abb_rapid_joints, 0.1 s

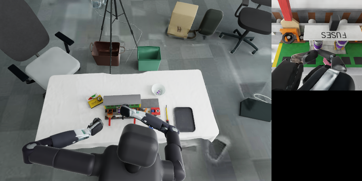R joints -67 -18 59 -83 80 -28 41, 386 69 100, 61 8 -79, -14 99 0, 0, tips 17 29 126, 21 62 144, 6 39 86, -11 34 83, -29 33 81. L joints -15 83 -47 -131 -105 5 -19, 274 261 150, 80 17 -57, 21 -98 0, 0, tips -35 23 127, -30 58 142, -11 34 85, 6 36 82, 22 39 80. Camera -10 -12 1197, 46 2 -89, 7 -100 2
T_ROB_R: MoveAbsJ [-66.8,-18.2,59.0,-83.1,79.7,-27.8,40.9], vmax, fine, tool0;
T_ROB_R: g_MoveTo 0.2;
T_ROB_R: Set_thumb [16.5,28.6,126.4];
T_ROB_R: Set_index [20.7,61.7,143.7];
T_ROB_R: Set_middle [5.8,38.5,86.4];
T_ROB_R: Set_ring [-11.3,34.4,82.8];
T_ROB_R: Set_little [-28.5,32.6,80.7];
T_ROB_L: MoveAbsJ [-15.5,82.6,-47.5,-130.8,-104.9,5.0,-19.2], vmax, fine, tool0;
T_ROB_L: g_MoveTo 0.0;
T_ROB_L: Set_thumb [-34.5,23.0,127.4];
T_ROB_L: Set_index [-30.2,57.7,141.8];
T_ROB_L: Set_middle [-11.5,34.3,84.6];
T_ROB_L: Set_ring [6.1,36.2,82.5];
T_ROB_L: Set_little [22.0,38.5,79.6];

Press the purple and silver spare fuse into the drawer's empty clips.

T_ROB_R: MoveAbsJ [-67.1,-18.6,60.6,-82.7,79.3,-26.3,40.0], vmax, fine, tool0;
T_ROB_R: g_MoveTo 0.0;
T_ROB_R: Set_index [20.7,61.5,143.7];
T_ROB_L: Set_thumb [-34.3,22.4,127.5];
T_ROB_L: Set_index [-30.1,57.0,141.5];
T_ROB_L: Set_ring [6.1,36.2,82.3];
